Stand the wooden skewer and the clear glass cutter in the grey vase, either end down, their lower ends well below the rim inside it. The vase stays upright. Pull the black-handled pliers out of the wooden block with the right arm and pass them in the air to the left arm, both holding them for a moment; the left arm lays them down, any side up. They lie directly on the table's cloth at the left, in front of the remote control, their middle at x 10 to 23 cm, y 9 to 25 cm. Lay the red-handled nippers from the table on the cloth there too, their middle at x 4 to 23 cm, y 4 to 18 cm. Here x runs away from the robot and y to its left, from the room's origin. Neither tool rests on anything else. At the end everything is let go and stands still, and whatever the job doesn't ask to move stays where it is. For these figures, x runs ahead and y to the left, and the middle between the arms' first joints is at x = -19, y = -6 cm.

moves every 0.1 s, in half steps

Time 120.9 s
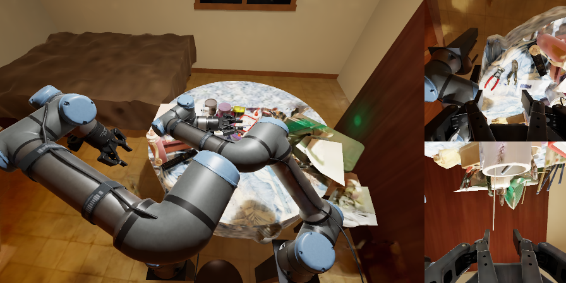C550 R541665420600505497503496600040 L421647357538592500499500600063

done
